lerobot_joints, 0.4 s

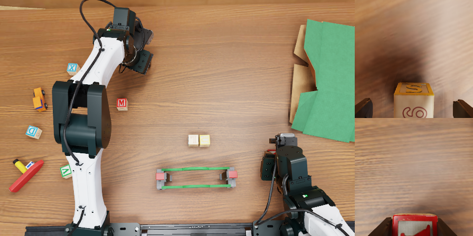R joints 13 50 5 -6 8 12, 214 -229 25, 63 -2 -78, -4 -100 0, 29. L joints -7 135 107 -44 5 16, 520 164 37, 30 -14 -94, -42 -91 0, 61. Camera 37 37 882, 33 1 -94, -2 -100 -1
{"right_j1.pos": 12.9, "right_j2.pos": 50.3, "right_j3.pos": 4.6, "right_j4.pos": -6.5, "right_j5.pos": 8.3, "right_j6.pos": 11.8, "right_grip.pos": 30, "left_j1.pos": -7.1, "left_j2.pos": 135.3, "left_j3.pos": 106.9, "left_j4.pos": -43.5, "left_j5.pos": 5.3, "left_j6.pos": 16.3, "left_grip.pos": 62}

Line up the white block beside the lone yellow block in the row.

{"right_j1.pos": 12.9, "right_j2.pos": 50.3, "right_j3.pos": 4.6, "right_j4.pos": -6.5, "right_j5.pos": 8.3, "right_j6.pos": 11.8, "right_grip.pos": 13, "left_j1.pos": -6.9, "left_j2.pos": 136.3, "left_j3.pos": 105.7, "left_j4.pos": -41.8, "left_j5.pos": 5.2, "left_j6.pos": 17.0, "left_grip.pos": 62}
